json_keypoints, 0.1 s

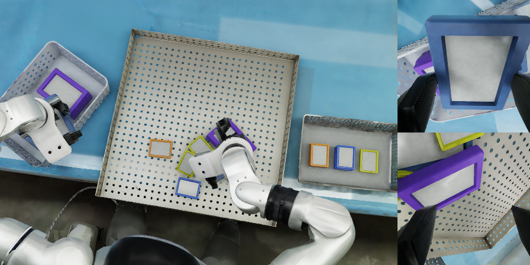R 310 -60 79, 47 14 -87, 65 61 45, 72. L 241 312 109, 13 12 -98, -70 72 -1, 65. Camera 135 -35 966, 19 5 -98, 25 -97 0
{"right": {"points": [253.6, -76.2, 183.3, 279.9, -87.9, 58.1, 339.8, -31.8, 99.0]}, "left": {"points": [225.2, 297.9, 227.6, 210.9, 342.4, 109.1, 270.4, 281.1, 109.7]}}

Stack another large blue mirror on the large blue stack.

{"right": {"points": [237.5, -57.0, 185.9, 264.1, -74.2, 61.4, 314.3, -5.7, 96.6]}, "left": {"points": [224.0, 314.5, 224.6, 210.0, 352.8, 106.3, 264.0, 306.9, 106.3]}}
